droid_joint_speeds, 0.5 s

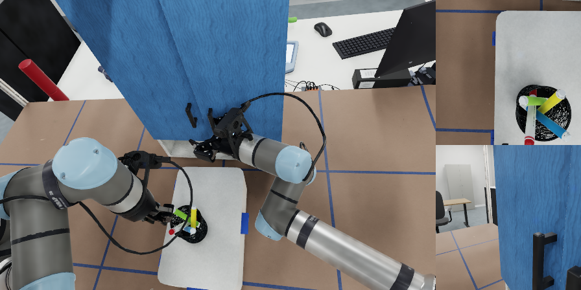R joints 37 -54 85 -7 93 24, 561 3 329, 49 83 -26, 86 -51 0, 88. L joints -26 -140 -125 -48 -108 -71, 303 78 317, 0 0 -100, -1 -100 0, 31. Camera 149 -198 923, 51 20 -84, 10 -98 -18

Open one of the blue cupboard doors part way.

[0.21, -0.14, -0.06, 0.63, 0.98, 0.03, 0.00, 0.00, 0.00, 0.00, 0.00, 0.00, 0.00, 0.64]
